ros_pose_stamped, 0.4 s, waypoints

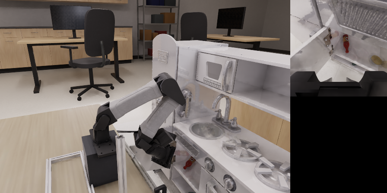R 289 -15 85, 68 31 -67, 44 -90 3, 40. Camera -117 -695 734, 38 86 -35, 92 -40 0
pose: {position: {x: 0.2894, y: -0.0148, z: 0.0853}, orientation: {x: -0.888, y: -0.213, z: -0.401, w: 0.077}}
gripper: {position: 0.0397}

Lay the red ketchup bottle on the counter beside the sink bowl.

pose: {position: {x: 0.3470, y: -0.0153, z: 0.0171}, orientation: {x: -0.743, y: -0.390, z: -0.493, w: 0.229}}
gripper: {position: 0.0468}
